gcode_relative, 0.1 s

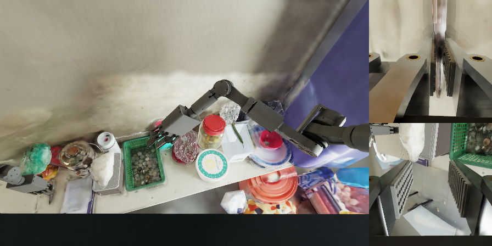R 381 113 354, -19 68 -71, 19 -68 -71, 34. L 287 671 20, 2 0 -100, 20 -98 0, 7. Base. Head 0 54. Camera 61 1 943, 58 0 -81, 0 -100 1

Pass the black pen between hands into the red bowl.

T1 G91 G1 X0.0 Y0.0 Z0.0 A0.0 B0.0 C0.0 S35.8
T2 G91 G1 X0.1 Y-0.3 Z6.0 A0.0 B0.0 C0.0 S0.0
